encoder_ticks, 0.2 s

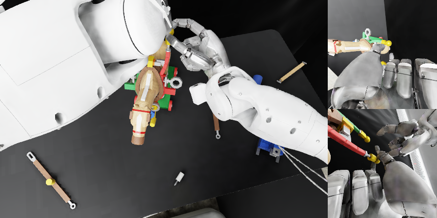R joints 62 -37 18 85 -22 -32 18, 588 -47 322, 41 88 24, -90 35 26, 18, tips -38 -88 192, -36 -112 193, -18 -80 94, 2 -81 88, 23 -81 82. L joints 129 -16 -34 80 -114 20 6, 590 23 340, 53 36 -76, 58 -82 1, 31, tips -41 80 195, -40 118 195, -17 77 97, 3 78 91, 24 78 85. Camera 265 36 727, 33 -7 -94, -21 -98 0
2759,1624,2256,3018,1794,1685,2250,18,-38,-88,192,-36,-112,193,-18,-80,94,2,-81,88,23,-81,82,3513,1869,1662,2962,752,2274,2117,31,-41,80,195,-40,118,195,-17,77,97,3,78,91,24,78,85

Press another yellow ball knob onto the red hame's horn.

2754,1623,2255,3019,1793,1685,2255,0,-38,-88,192,-36,-112,193,-18,-80,94,2,-81,88,23,-81,82,3513,1869,1662,2962,752,2274,2117,33,-41,80,195,-40,118,195,-17,77,97,3,78,91,24,78,85
